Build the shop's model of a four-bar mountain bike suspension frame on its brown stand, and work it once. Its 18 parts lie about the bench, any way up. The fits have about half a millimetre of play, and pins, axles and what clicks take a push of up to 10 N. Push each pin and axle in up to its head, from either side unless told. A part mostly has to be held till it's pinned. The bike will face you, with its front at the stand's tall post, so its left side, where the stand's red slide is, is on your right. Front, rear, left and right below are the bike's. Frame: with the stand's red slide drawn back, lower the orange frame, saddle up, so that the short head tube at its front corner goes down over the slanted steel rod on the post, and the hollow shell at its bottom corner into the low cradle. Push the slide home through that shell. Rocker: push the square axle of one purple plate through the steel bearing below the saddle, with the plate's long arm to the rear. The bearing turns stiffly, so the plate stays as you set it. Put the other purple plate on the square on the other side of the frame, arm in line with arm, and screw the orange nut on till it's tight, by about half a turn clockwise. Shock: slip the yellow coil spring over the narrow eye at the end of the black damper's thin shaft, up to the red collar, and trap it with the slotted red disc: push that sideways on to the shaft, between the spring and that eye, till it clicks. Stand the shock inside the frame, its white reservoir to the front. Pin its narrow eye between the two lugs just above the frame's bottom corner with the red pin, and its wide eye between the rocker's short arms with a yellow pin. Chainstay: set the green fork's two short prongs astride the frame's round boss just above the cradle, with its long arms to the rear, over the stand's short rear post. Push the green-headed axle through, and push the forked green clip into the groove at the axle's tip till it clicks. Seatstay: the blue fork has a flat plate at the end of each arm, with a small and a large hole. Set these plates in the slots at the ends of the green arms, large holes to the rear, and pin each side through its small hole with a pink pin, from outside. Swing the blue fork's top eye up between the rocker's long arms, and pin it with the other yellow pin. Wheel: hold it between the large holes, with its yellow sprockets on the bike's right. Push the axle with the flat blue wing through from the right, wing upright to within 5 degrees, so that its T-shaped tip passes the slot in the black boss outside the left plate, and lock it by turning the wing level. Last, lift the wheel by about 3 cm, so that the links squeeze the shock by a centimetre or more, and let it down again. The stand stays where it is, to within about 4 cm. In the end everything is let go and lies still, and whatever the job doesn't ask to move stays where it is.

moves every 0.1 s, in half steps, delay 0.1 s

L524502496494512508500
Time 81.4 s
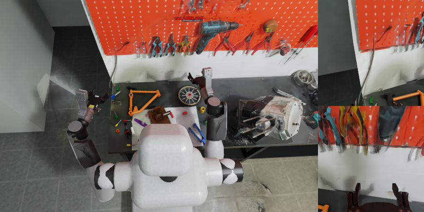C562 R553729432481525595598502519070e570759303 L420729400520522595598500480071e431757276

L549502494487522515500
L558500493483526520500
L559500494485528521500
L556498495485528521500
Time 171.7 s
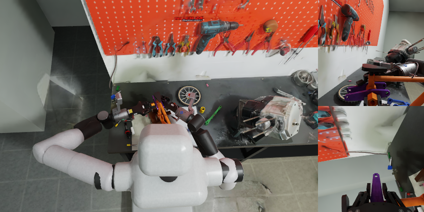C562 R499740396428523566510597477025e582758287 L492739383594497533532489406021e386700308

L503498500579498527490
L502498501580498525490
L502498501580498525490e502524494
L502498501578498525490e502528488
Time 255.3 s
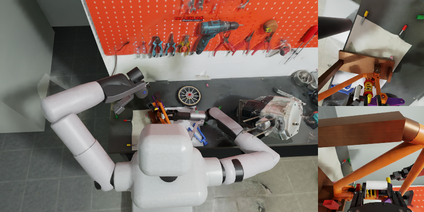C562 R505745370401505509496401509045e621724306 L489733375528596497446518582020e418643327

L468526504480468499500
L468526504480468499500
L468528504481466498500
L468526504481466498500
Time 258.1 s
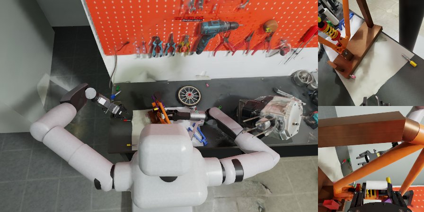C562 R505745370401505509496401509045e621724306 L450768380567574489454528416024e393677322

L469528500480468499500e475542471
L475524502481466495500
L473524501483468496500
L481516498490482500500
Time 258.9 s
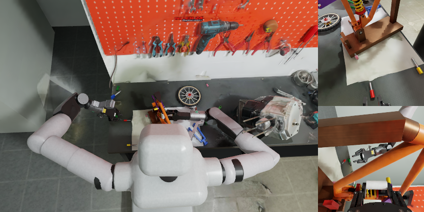C562 R505745370401505509496401509045e621724306 L441776381571570498489509401024e388686315

L490508500494492501500
L492508501494488498500
L487510500493486499500
L486512499491486498500
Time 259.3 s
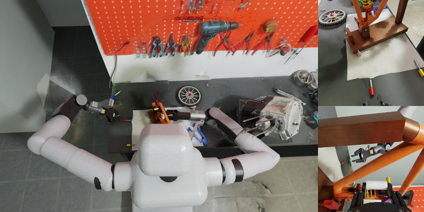C562 R505745370401505509496401509045e621724306 L440778381571570500495505400024e387687314

L488510498491486498500e495514488
L490508497494492501500e495512488
hold
hold
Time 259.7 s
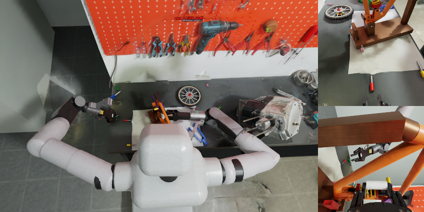C562 R505745370401505509496401509045e621724306 L438779382572570502503501400024e387689313

hold
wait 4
L514514499
L524524499
L528524497
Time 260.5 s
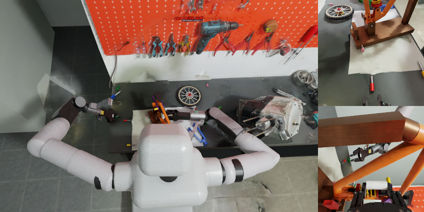C562 R505745370401505509496401509045e621724306 L440782382572570503503501400024e387690313

L523520498
L514514499500502500500
L511512499
L510512500
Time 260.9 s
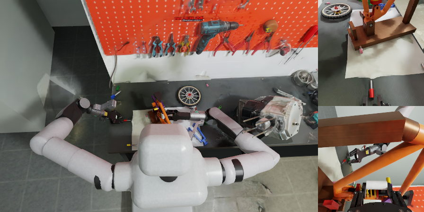C562 R505745370401505509496401509045e621724306 L443784381572570502502501400024e388691315

L510512500
L510512500
L510510500
L507508501500502500486
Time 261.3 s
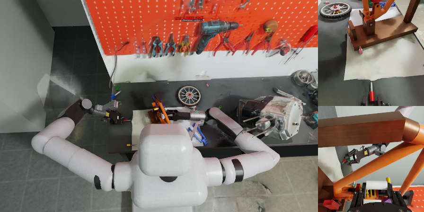C562 R505745370401505509496401509045e621724306 L445787381572570502502501400024e389692316

L506506499500502500486
L503504500500500500480
L502502501500500500487
L502500501500500500490
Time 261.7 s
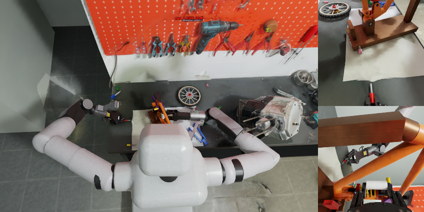C562 R505745370401505509496401509045e621724306 L446787381572570501501501400011e389691316

L502500501500500500490
L502502501500500500490
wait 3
L500474500
L500448500
L525444498500494500490
L552454494501490498490
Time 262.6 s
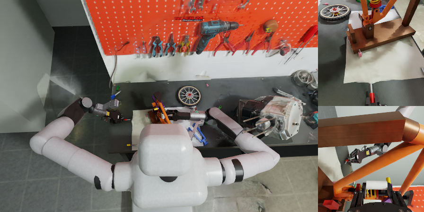C562 R505745370401505509496401509045e621724306 L447781381571570502504499400011e387689314

L556464489500492497490
L554468488500492497490
L563466487500490497490
L563468487498490499490
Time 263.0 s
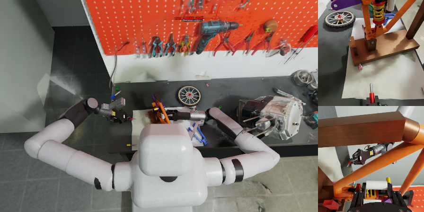C562 R505745370401505509496401509045e621724306 L457776378571570506510498401011e385687310

L563466487498490499490e493506484
L566466487498488496490e494508485
L564470485498490496490
L562472481498492499490
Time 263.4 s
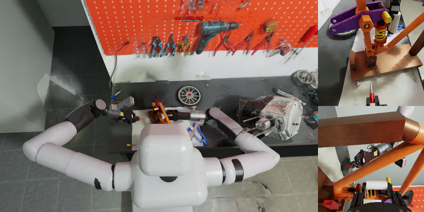C562 R505745370401505509496401509045e621724306 L470770376571569511519496402011e384687307

L564468485500490497490
L558470486500492497490
L537480489
L532482493500496500490
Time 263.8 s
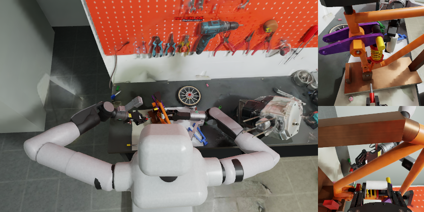C562 R505745370401505509496401509045e621724306 L482765373571569515526495404011e385687308

L529484496500494500490
L532482493500496497490
L525486495
L521490494
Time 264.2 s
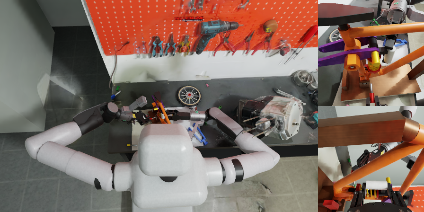C562 R505745370401505509496401509045e621724306 L487762372571568518530494405011e385687309

L517492496500498500490
L515490497
L517490496500498500490
L515492497e500508503
